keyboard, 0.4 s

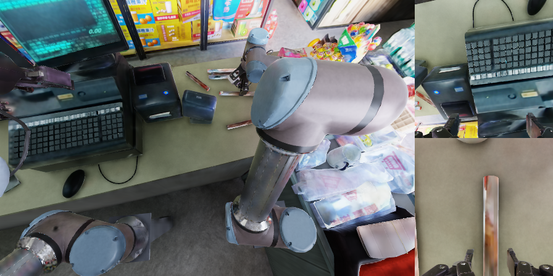R 209 727 586, 0 100 0, 1 0 -100, 46. L -355 339 270, -3 88 48, -100 1 -8, 87. Camera 761, 4 92 39, 100 -4 0

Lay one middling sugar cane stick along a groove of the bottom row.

R> f12
